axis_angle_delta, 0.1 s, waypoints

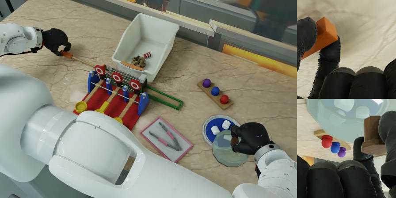R 368 -455 112, 0 52 -86, -98 -18 -10, 19, tips -23 -127 194, -18 -159 187, -18 -125 116, -7 -127 104, 11 -118 94. L 510 351 30, -1 -28 -96, 100 -3 0, 15, tips -5 143 202, -5 159 188, -20 130 109, -8 128 98, 9 125 91. Camera -151 -400 964, 52 26 -81, 44 -90 0

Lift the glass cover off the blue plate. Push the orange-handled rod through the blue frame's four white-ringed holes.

right position: -3.9 -2.0 -1.2; rotation: -0.55 0.82 0.13 1.0; gripper: 0.1; thumb: 0.0 0.0 0.0; index: 0.0 0.0 0.0; ring: 0.0 0.0 0.0
left position: 0.0 0.1 0.0; rotation: -0.82 0.55 0.16 0.6; gripper: 0.0; thumb: 0.0 0.0 0.0; index: 0.0 0.0 0.0
